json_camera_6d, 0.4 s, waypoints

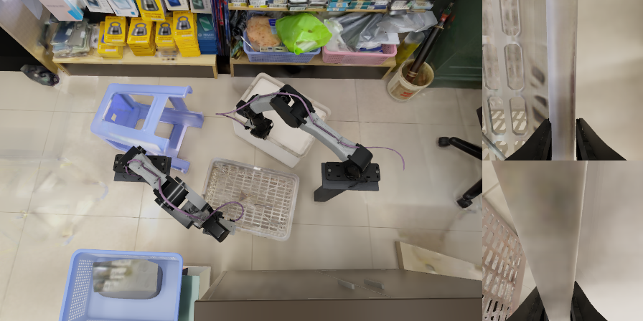R 118 -117 1366, 29 45 84, 54 -80 24, 16. L -99 285 1239, 22 31 92, -23 94 -27, 16. Camera 1507, -1 -29 -96
{"right": {"position": [0.118, -0.117, 1.366], "rotation": [-0.787, -0.387, 0.481, 0.544, -0.803, 0.243], "gripper": 0.016}, "left": {"position": [-0.099, 0.285, 1.239], "rotation": [0.949, 0.151, -0.278, -0.227, 0.937, -0.265], "gripper": 0.016}}

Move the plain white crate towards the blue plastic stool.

{"right": {"position": [0.118, -0.118, 1.365], "rotation": [-0.786, -0.389, 0.479, 0.545, -0.803, 0.242], "gripper": 0.054}, "left": {"position": [-0.095, 0.287, 1.238], "rotation": [0.945, 0.140, -0.295, -0.222, 0.937, -0.269], "gripper": 0.000}}
